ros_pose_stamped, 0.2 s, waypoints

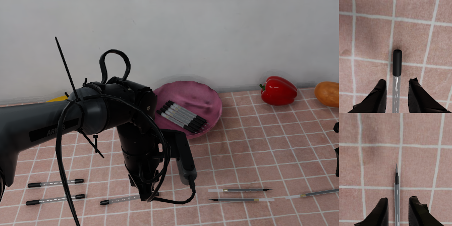R 320 -290 56, -2 0 -100, -99 -13 2, 17. L 325 102 56, -1 2 -100, -99 -17 1, 19. Camera 22 23 557, 70 4 -71, -1 -100 -7
right_pose: {position: {x: 0.3204, y: -0.2902, z: 0.0564}, orientation: {x: 0.751, y: -0.660, z: -0.006, w: 0.005}}
right_gripper: {position: 0.0172}
left_pose: {position: {x: 0.3251, y: 0.1016, z: 0.0557}, orientation: {x: -0.764, y: 0.645, z: 0.010, w: 0.002}}
left_gripper: {position: 0.0193}

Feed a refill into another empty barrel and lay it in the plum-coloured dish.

right_pose: {position: {x: 0.3196, y: -0.2884, z: 0.0494}, orientation: {x: 0.751, y: -0.660, z: -0.006, w: 0.005}}
right_gripper: {position: 0.0175}
left_pose: {position: {x: 0.3250, y: 0.1010, z: 0.0484}, orientation: {x: -0.766, y: 0.642, z: 0.011, w: 0.002}}
left_gripper: {position: 0.0204}
